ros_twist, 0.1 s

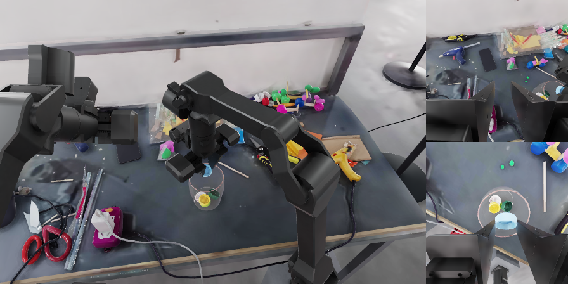R 277 -32 140, -3 -2 -100, 58 -81 0, 26. L 294 181 295, 65 -11 -76, -16 -99 1, 22. Camera -132 3 699, 66 -9 -74, -13 -99 0

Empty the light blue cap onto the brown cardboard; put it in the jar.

right_twist: {linear: {x: -0.001, y: -0.002, z: 0.006}, angular: {x: 0.04, y: -0.02, z: -0.04}}
right_gripper: {position: 0.020}
left_twist: {linear: {x: 0.000, y: 0.000, z: 0.000}, angular: {x: 0.00, y: 0.00, z: 0.00}}
left_gripper: {position: 0.022}
